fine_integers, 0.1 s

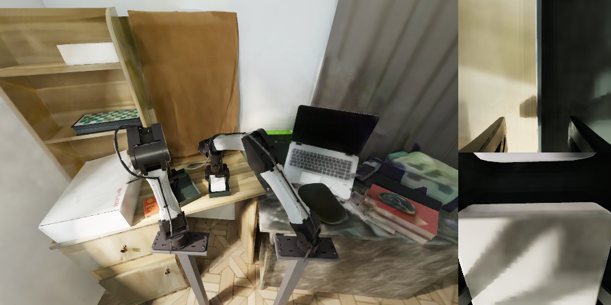R 304 122 26, 2 2 -100, 18 -98 -2, 72. L 249 353 25, 3 1 -100, 60 -80 1, 45. Camera -323 7 652, 82 7 -57, 6 -100 -3
30407,12208,2630,-31066,-2763,-361,7175,24896,35298,2491,29792,9905,414,4549

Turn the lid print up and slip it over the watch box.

30147,11518,1525,-31253,-2917,-89,6551,24351,34886,1593,29705,9878,-45,4520
